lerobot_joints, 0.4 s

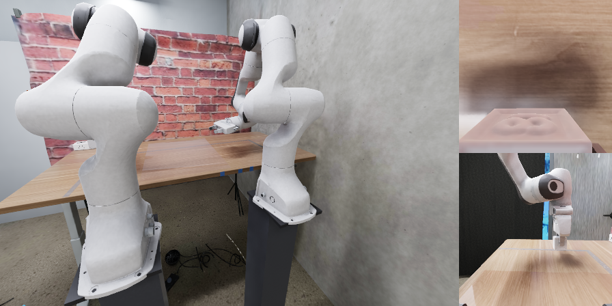R joints -18 27 4 -124 72 93 -107, 499 -177 167, 0 99 -17, 100 0 0, 76. L joints -21 40 32 -110 -39 139 82, 608 348 73, 2 -8 -100, -2 -100 8, 51. Camera -458 138 382, 86 -38 -34, -40 -92 0
{"right_j1.pos": -18.3, "right_j2.pos": 27.3, "right_j3.pos": 3.8, "right_j4.pos": -124.4, "right_j5.pos": 71.6, "right_j6.pos": 93.3, "right_j7.pos": -107.3, "right_grip.pos": 97, "left_j1.pos": -20.6, "left_j2.pos": 39.5, "left_j3.pos": 31.6, "left_j4.pos": -109.9, "left_j5.pos": -38.5, "left_j6.pos": 138.9, "left_j7.pos": 81.7, "left_grip.pos": 65}

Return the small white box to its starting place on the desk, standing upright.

{"right_j1.pos": -18.3, "right_j2.pos": 27.3, "right_j3.pos": 3.8, "right_j4.pos": -124.4, "right_j5.pos": 71.6, "right_j6.pos": 93.3, "right_j7.pos": -107.3, "right_grip.pos": 100, "left_j1.pos": -19.3, "left_j2.pos": 27.7, "left_j3.pos": 27.7, "left_j4.pos": -116.3, "left_j5.pos": -44.1, "left_j6.pos": 129.4, "left_j7.pos": 82.9, "left_grip.pos": 59}
